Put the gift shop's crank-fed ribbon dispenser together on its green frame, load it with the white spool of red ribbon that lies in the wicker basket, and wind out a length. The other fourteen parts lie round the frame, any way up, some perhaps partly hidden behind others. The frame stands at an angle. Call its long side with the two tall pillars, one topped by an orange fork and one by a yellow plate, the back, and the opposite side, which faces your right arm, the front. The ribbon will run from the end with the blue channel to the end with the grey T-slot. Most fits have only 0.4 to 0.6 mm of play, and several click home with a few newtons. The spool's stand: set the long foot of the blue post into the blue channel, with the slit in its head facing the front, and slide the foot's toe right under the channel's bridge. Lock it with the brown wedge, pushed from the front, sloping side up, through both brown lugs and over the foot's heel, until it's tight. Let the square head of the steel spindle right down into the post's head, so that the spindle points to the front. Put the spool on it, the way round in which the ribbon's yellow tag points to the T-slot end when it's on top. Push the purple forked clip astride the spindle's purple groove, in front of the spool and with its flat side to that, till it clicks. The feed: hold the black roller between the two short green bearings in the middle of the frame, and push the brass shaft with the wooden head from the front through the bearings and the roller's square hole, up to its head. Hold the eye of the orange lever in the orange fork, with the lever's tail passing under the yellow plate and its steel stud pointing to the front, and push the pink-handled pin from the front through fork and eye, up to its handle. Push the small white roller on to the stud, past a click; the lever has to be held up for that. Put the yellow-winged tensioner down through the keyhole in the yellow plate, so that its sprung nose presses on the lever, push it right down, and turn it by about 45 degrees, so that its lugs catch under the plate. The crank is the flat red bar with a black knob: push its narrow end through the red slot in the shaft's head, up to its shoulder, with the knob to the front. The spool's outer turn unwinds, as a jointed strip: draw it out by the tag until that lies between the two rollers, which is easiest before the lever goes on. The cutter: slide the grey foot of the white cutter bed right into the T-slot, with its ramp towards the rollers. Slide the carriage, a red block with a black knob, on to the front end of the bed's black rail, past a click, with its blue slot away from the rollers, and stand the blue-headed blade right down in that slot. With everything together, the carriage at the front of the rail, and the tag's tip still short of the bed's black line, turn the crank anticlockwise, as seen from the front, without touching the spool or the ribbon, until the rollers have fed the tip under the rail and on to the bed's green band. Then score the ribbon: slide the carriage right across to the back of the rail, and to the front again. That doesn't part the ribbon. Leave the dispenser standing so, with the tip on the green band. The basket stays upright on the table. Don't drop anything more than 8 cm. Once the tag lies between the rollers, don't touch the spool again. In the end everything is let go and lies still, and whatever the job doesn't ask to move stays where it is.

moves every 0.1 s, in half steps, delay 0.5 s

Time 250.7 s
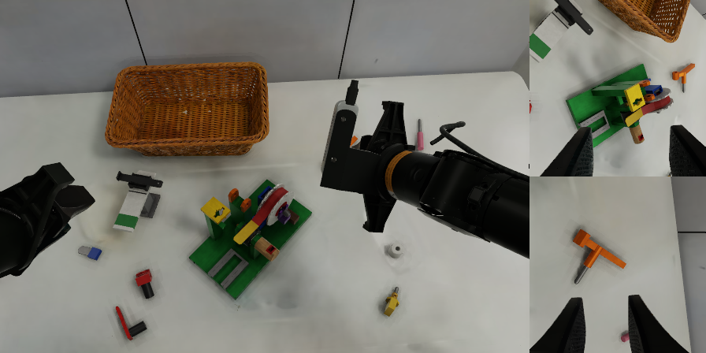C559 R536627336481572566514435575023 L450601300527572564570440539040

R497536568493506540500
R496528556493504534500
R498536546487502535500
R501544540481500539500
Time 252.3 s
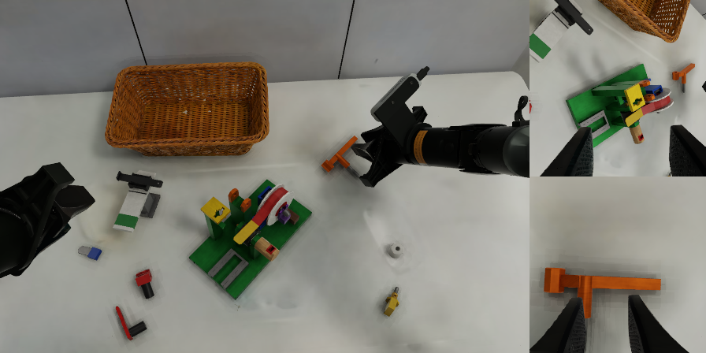C559 R545654359450569552562487577023 L450601300527572564570440539040

R501508490489500513500
R501508490489498511500
R501508490489498511500
R499506492491498511500
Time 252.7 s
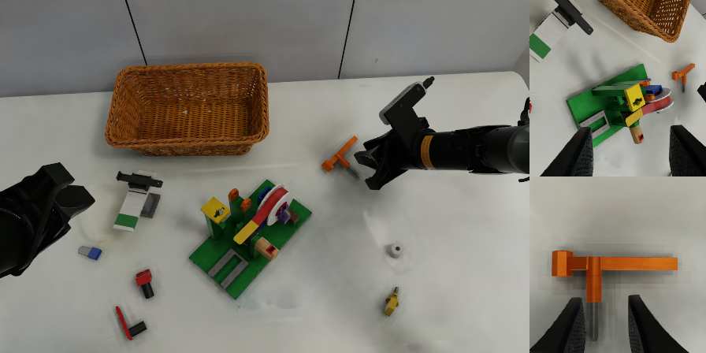C559 R546658358445570545563499577023 L450601300527572564570440539040

R496500496495500510500
R496496498498498506500
R494494500
R494494500
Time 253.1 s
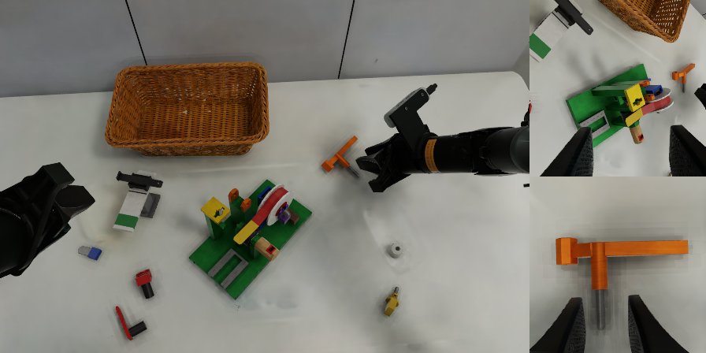C559 R547661356442571541564508577023 L450601300527572564570440539040

R494494502
R494494500
R496494500
R498496500
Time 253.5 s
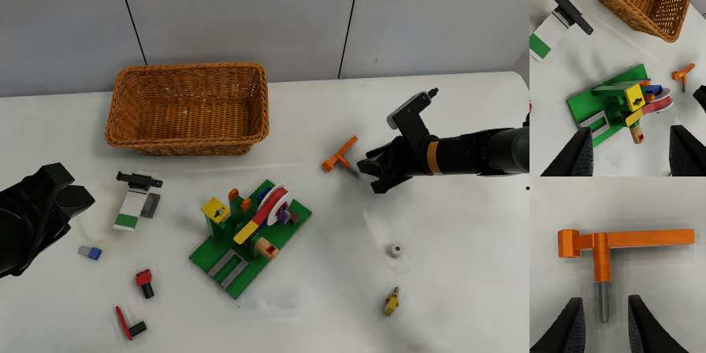C559 R548662355441571539564512576023 L450601300527572564570440539040

hold
hold
hold
hold
